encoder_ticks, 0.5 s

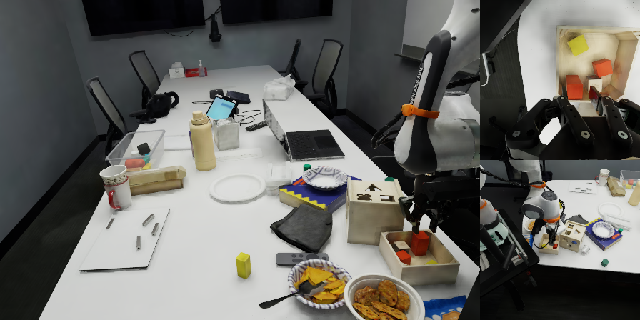R joints -35 21 -2 -160 8 181 -3, 272 -227 90, -1 0 -100, 70 72 -1, 41. Camera 86 540 625, 68 -61 -42, -70 -71 -8
1647,2287,2027,230,2141,4110,2008,41

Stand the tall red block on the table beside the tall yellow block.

1644,2289,2035,230,2152,4116,2003,41
